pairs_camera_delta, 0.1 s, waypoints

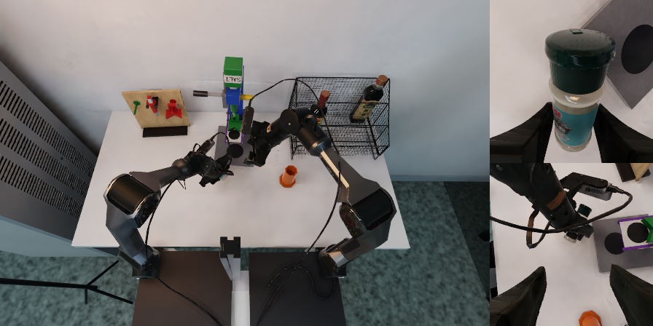R 15 -36 814, -49 32 81, 17 -88 45, 65. L -89 39 998, 23 19 95, 69 -72 -2, 38. Camera 965, 2 -46 -89

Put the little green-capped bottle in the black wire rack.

R: position x=+0 y=+0 z=+0 rotation rx=+0.0 ry=+0.2 rz=+0.1 grip=+1 | L: position x=+10 y=-12 z=-13 rotation rx=+8.5 ry=+2.3 rz=+6.1 grip=-17
